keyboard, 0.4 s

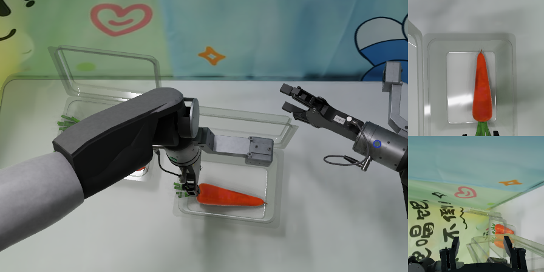R 155 760 356, -83 17 53, 20 98 0, 70. L -15 891 245, 12 99 -7, -10 -5 -99, 42. Camera 988, 0 94 35, 100 0 0

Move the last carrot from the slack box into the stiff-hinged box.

L> d24 s7 i1 e1
